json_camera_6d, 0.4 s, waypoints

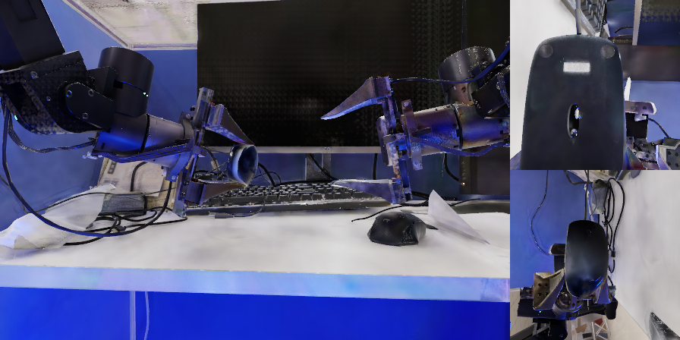R 114 -30 451, -91 17 38, 18 98 0, 87. L -18 -9 463, 82 21 54, 21 -98 6, 58. Camera 120, 1 -100 -4
{"right": {"position": [0.114, -0.030, 0.451], "rotation": [0.377, -0.065, 0.924, 0.179, 0.984, -0.004], "gripper": 0.087}, "left": {"position": [-0.018, -0.009, 0.463], "rotation": [-0.536, -0.060, 0.842, 0.211, -0.975, 0.065], "gripper": 0.058}}

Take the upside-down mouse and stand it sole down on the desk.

{"right": {"position": [0.081, -0.038, 0.466], "rotation": [0.410, -0.035, 0.912, 0.065, 0.998, 0.009], "gripper": 0.088}, "left": {"position": [-0.016, -0.034, 0.466], "rotation": [-0.544, -0.052, 0.838, 0.084, -0.996, -0.007], "gripper": 0.040}}
